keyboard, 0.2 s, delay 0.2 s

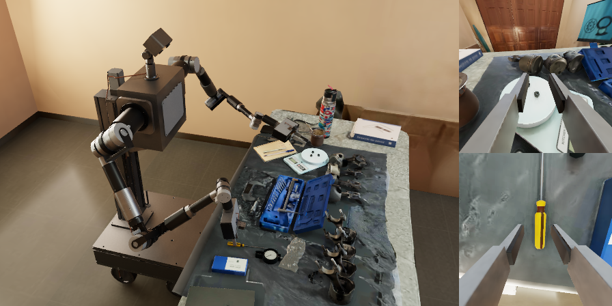R 24 1270 1223, 17 99 -2, -15 1 -99, 33. L 400 1191 1856, 81 24 -53, -55 0 -84, 25. Base. Head 0 43. Camera 1304, 0 56 83, 100 0 0

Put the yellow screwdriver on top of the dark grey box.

R> d1 f6 s1 x3 L> x1
